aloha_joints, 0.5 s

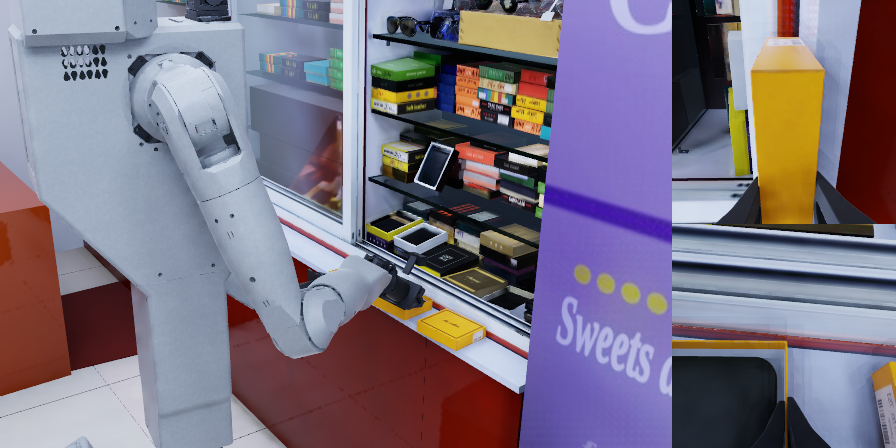R joints -18 -14 50 79 -43 -24 -33, 619 43 32, 76 18 -62, 23 -97 0, 2. L joints -5 33 -39 -79 -40 30 -41, 518 276 13, 99 13 0, 0 0 -100, 26. Torso joints -205. Base. Camera -339 -1432 883, 41 84 -34, 90 -44 0
[-0.087, 0.584, -0.677, -1.382, -0.694, 0.529, -0.712, 0.29, -0.309, -0.253, 0.874, 1.376, -0.745, -0.416, -0.570, 0.02, -0.205, 0.000, 0.000, 0.000]

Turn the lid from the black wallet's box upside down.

[-0.110, 0.610, -0.657, -1.476, -0.686, 0.543, -0.670, 0.26, -0.309, -0.252, 0.873, 1.375, -0.745, -0.416, -0.570, 0.00, -0.205, 0.000, 0.000, 0.000]
